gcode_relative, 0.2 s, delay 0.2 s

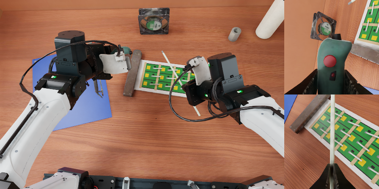R 319 -72 116, 42 51 -75, 53 -81 -25, 6. L 390 154 205, 72 -37 -58, -67 -14 -73, 33. Camera 40 9 748, 37 9 -93, 5 -100 -8

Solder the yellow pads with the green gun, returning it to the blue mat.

T1 G91 G1 X2.5 Y12.3 Z-0.1 A-1.3 B-0.9 C5.4 S0.0
T2 G91 G1 X5.3 Y19.0 Z-12.1 A0.7 B5.8 C1.5 S0.0
